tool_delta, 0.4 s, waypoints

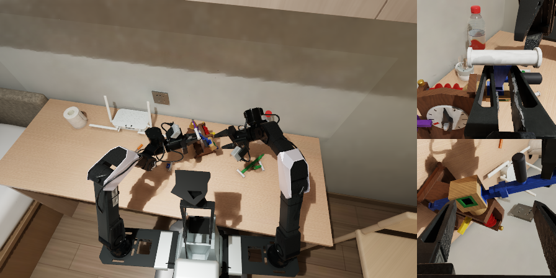R 62 766 498, -84 53 10, -52 -84 16, 69. L -30 745 510, 95 -2 32, 32 0 -95, 13. Camera 989, 1 83 56, 100 -2 0

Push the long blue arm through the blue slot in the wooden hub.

R500500500500500500501 L486500507500500500487
